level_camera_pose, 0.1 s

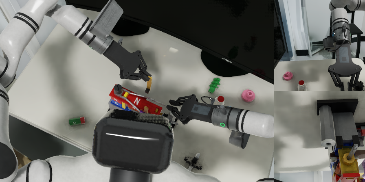R 104 796 325, -77 50 40, -46 0 -89, 12. L 27 708 375, 76 53 -38, -45 1 -89, 4. Camera 981, 0 91 42, 100 0 0
R526699331423550540454500411012 L507677344576553462455501411004

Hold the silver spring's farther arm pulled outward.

L512677342577551461454500411000
